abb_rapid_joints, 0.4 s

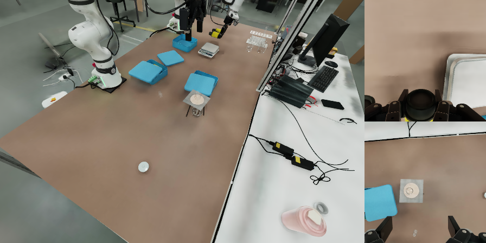R joints -1 1 -1 -88 1 99 2, 603 -536 501, 17 -1 -99, -5 -100 0, 87. L joints -9 14 4 -130 -18 132 9, 479 452 95, -20 -22 -95, 2 -97 22, 44. Camera 828 -1101 776, -23 55 -80, 88 46 7
T_ROB_R: MoveAbsJ [-1.4,1.1,-0.6,-88.5,0.6,99.2,1.9], vmax, fine, tool0;
T_ROB_R: g_MoveTo 87.1;
T_ROB_L: MoveAbsJ [-8.7,14.1,4.2,-130.5,-17.7,131.6,9.3], vmax, fine, tool0;
T_ROB_L: g_MoveTo 43.7;

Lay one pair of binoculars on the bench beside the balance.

T_ROB_R: g_MoveTo 87.0;
T_ROB_L: MoveAbsJ [-7.4,22.9,3.1,-127.0,-20.1,135.7,13.9], vmax, fine, tool0;
T_ROB_L: g_MoveTo 4.4;
